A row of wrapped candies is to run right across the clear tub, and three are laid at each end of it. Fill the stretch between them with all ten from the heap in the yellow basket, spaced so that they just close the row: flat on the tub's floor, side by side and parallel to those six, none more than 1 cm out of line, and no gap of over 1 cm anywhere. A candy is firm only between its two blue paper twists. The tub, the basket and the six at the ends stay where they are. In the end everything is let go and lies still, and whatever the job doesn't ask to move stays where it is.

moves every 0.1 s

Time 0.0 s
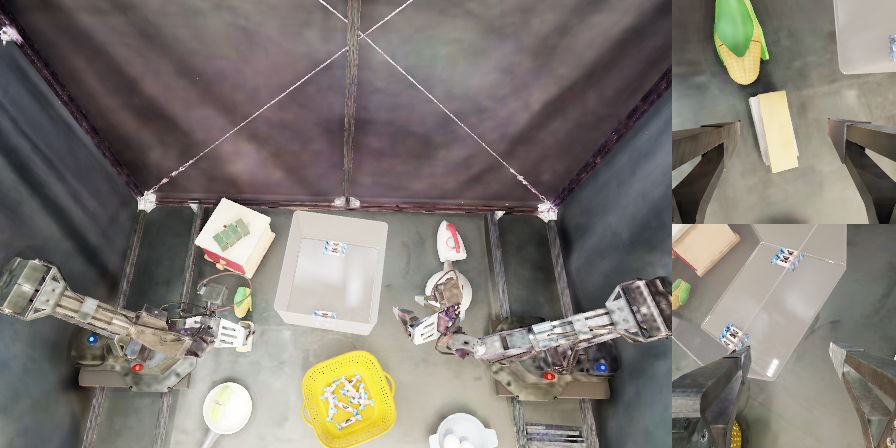C564 R542774327443554562582534546063 L441796317533587535406526524063

R497497495499499499500
R494494490499498497500
R484489480497493493500
R476485470495489489500
R469488464491485484500
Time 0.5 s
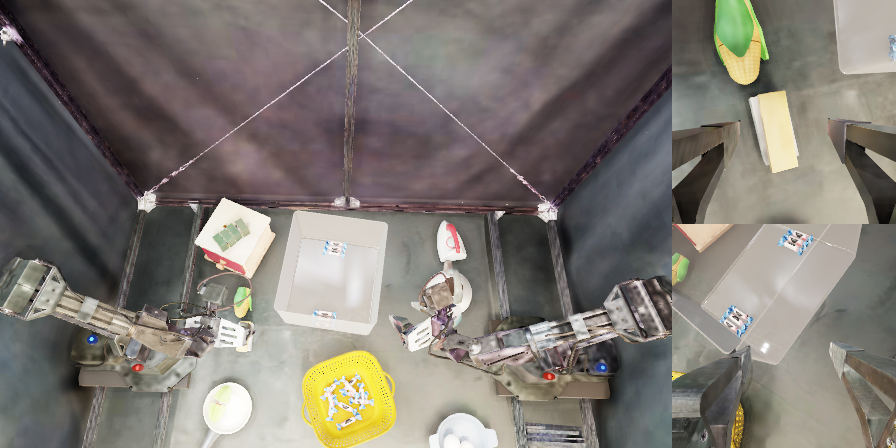C564 R537773320446564555582524552063 L441796317533587535406526524063

R465490462489482480500
R464494464487481479500
R465495468486483479500
R466498470487484479500
R466499469487483479500
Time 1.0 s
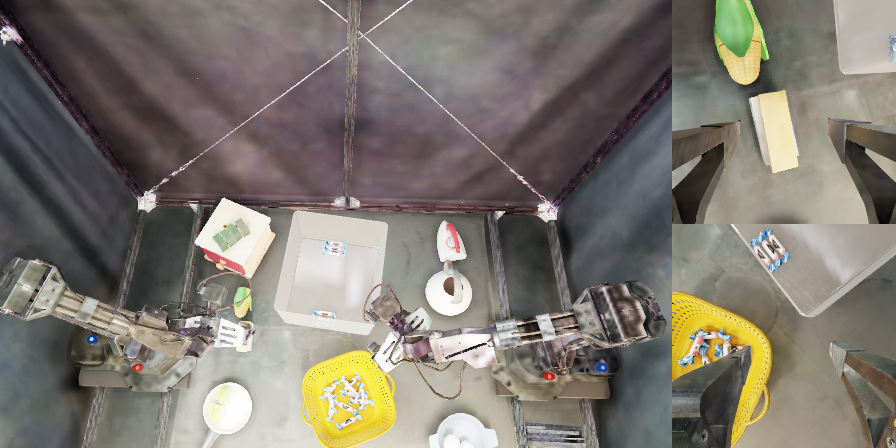C564 R524773306462588528568506573063 L441796317533587535406526524063

R464502468487482479500
R463503468487482478500
R464505470488485482500
R466506471490488486500
R475504478493492492500
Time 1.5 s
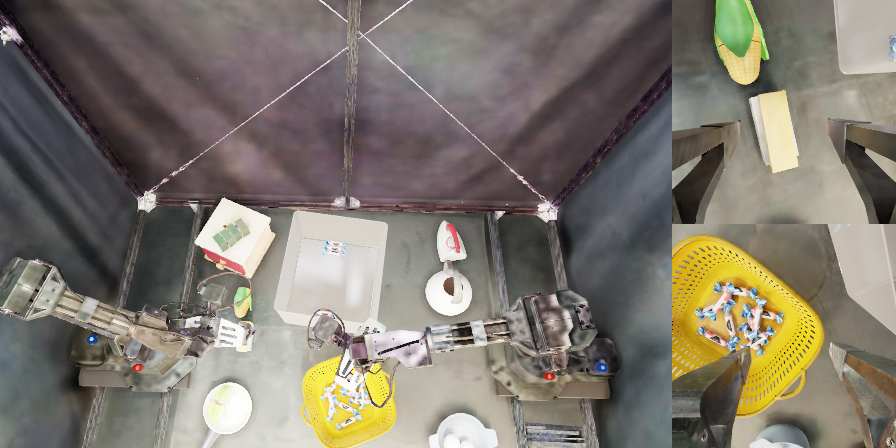C564 R511779294487599508550499587063 L441796317533587535406526524063

R481500484495495496500
R488495490497497500500
R492492494499498502500
R495490495499499503500
R495489496499499504500
